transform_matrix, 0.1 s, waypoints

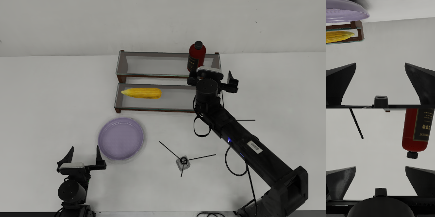R 475 -189 279, 93 -34 -17, 33 94 -7, 88. L 242 304 115, 99 7 -11, -6 100 8, 88. Camera -10 -7 906, 47 1 -88, -1 -100 -2
right matrix: -0.183 0.331 0.926 0.475 -0.014 0.941 -0.339 -0.189 -0.983 -0.075 -0.168 0.279; gripper: 0.088
left matrix: -0.119 -0.058 0.991 0.242 0.073 0.995 0.067 0.304 -0.990 0.080 -0.114 0.115; gripper: 0.088

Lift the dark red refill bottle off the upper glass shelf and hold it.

right matrix: -0.173 0.428 0.887 0.543 0.067 0.904 -0.423 -0.126 -0.983 -0.014 -0.185 0.236
left matrix: -0.118 -0.058 0.991 0.242 0.073 0.995 0.067 0.304 -0.990 0.080 -0.114 0.115
